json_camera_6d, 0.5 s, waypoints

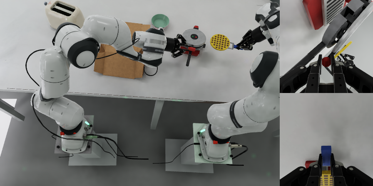R 572 -270 1222, -39 27 88, -28 87 -40, 18. L 276 -261 1226, 90 5 44, 21 -92 -34, 21. Camera 1129, 1 -41 -91
{"right": {"position": [0.572, -0.270, 1.222], "rotation": [0.877, 0.403, 0.264, -0.282, 0.874, -0.397], "gripper": 0.018}, "left": {"position": [0.276, -0.261, 1.226], "rotation": [-0.388, -0.397, 0.832, 0.214, -0.917, -0.338], "gripper": 0.021}}

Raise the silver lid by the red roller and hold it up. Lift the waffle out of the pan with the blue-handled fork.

{"right": {"position": [0.571, -0.268, 1.222], "rotation": [0.875, 0.406, 0.264, -0.284, 0.872, -0.399], "gripper": 0.000}, "left": {"position": [0.275, -0.256, 1.240], "rotation": [-0.391, -0.387, 0.835, 0.214, -0.921, -0.326], "gripper": 0.000}}
